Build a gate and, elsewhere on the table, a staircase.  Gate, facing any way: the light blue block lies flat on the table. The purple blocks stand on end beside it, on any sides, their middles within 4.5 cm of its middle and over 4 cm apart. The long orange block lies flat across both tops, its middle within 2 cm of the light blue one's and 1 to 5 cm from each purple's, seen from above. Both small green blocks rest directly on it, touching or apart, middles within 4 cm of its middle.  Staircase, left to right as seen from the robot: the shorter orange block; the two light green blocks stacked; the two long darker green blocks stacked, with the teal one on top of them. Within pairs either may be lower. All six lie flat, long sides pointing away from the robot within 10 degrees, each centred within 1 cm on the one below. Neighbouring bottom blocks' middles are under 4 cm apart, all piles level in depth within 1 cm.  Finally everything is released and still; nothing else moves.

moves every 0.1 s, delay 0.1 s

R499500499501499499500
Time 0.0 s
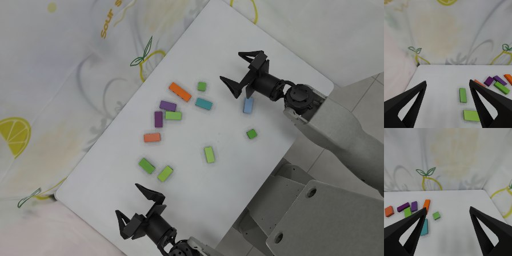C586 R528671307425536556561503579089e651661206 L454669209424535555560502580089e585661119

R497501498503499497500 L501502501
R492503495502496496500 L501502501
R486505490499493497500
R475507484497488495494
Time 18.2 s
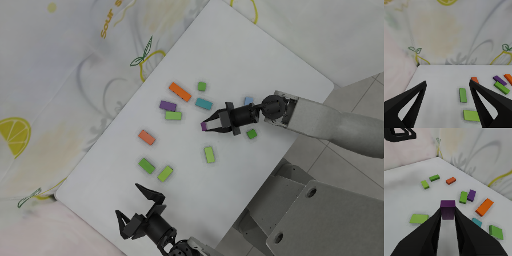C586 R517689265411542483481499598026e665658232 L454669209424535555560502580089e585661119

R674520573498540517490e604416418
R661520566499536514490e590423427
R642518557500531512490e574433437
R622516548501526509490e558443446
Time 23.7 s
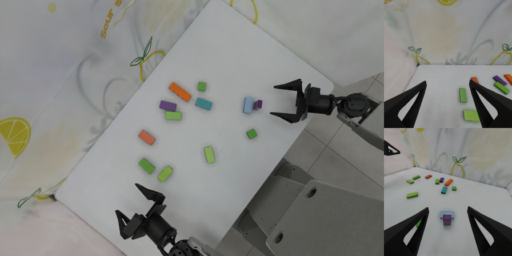C586 R564682283405528514515499599081e687636200 L454669209424535555560502580089e585661119

R501501499e497501495
R501501500
hold
hold
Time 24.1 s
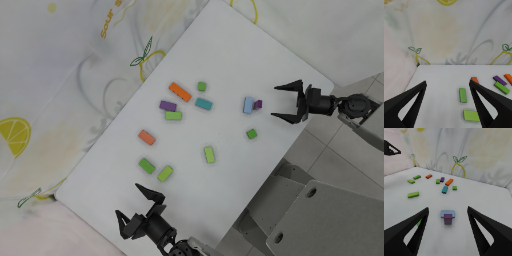C586 R564683282405528514514500599081e687636199 L454669209424535555560502580089e585661119

hold
R499500499e500501501
R493501497499499499500e498503503
R485503494498499499500e496507507
R476503492497498500500e494511511
R469503490496497499500e492514515
R466504489497496498500e490516519
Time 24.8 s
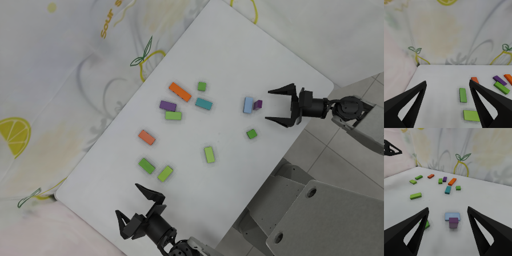C586 R557685278406531510512504599081e685639201 L454669209424535555560502580089e585661119

R462505485497495498500e489518521
R459506482496495497500e487519524
R457506480497494496500e486520527
R457505478498493495500e485520529
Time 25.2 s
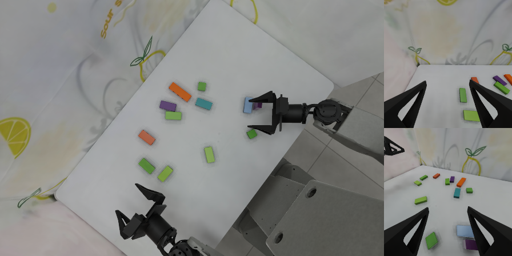C586 R541688270407536502506510599081e680645209 L454669209424535555560502580089e585661119

R459505476499493494500e484519530
R461506475500493493500e483518531
R464506473500492492500e482517532
R468506474502492492500e482516533
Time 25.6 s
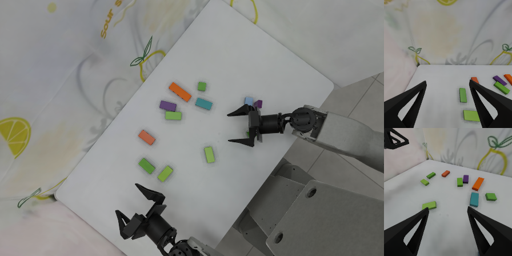C586 R525691256412547490496513599081e673653222 L454669209424535555560502580089e585661119

R472505476503492492500e482514533
R477507477504492491500e483512532
R481508480505493491500e483510531
R485507482506494492500e484509530
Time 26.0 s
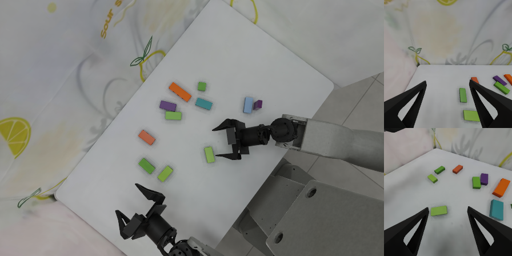C586 R517694246419557484488510599081e667657231 L454669209424535555560502580089e585661119

R489508485507494492500e486507528
R493508487507494492500e486505526
R495508491506495493500e488504524
R496506494506496494500e489503521
